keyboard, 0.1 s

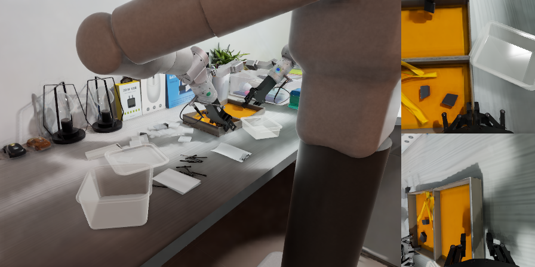R 180 330 1045, -66 74 -16, 57 62 54, 35. L 77 336 844, 40 82 41, 70 1 -71, 4. Camera 361, 0 39 92, 100 0 0

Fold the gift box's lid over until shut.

R> x1 L> a3 w3 x4
